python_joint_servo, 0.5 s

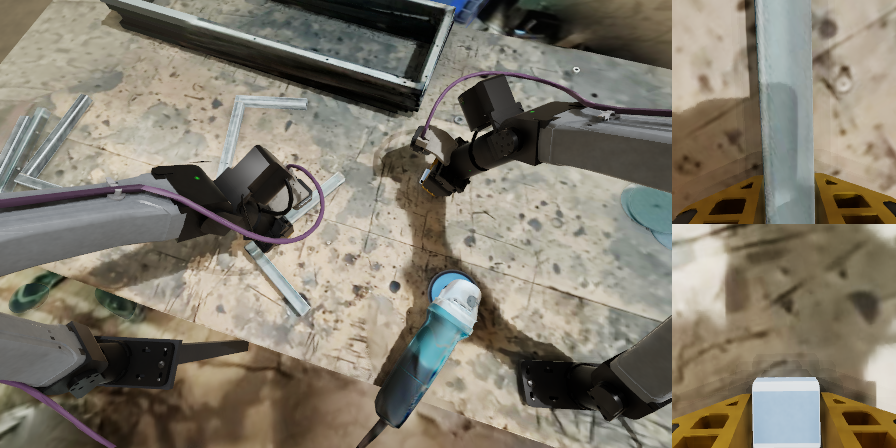R joints 25 117 76 -30 -16 -35, 379 -171 20, 17 39 -91, 90 -44 -2, 29. L joints -46 103 60 -29 -1 -1, 260 134 23, 23 -20 -95, -71 -71 -2, 19. Camera 64 2 577, 34 3 -94, 4 -100 -2
right.servo_j([0.442, 2.038, 1.326, -0.521, -0.278, -0.619])
right.gripper.move(0.029)
left.servo_j([-0.809, 1.803, 1.046, -0.509, -0.022, -0.019])
left.gripper.move(0.019)

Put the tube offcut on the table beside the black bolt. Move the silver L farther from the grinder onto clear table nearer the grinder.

right.servo_j([0.437, 2.035, 1.292, -0.460, -0.300, -0.635])
right.gripper.move(0.000)
left.servo_j([-0.811, 1.811, 1.025, -0.445, -0.007, -0.008])
left.gripper.move(0.000)
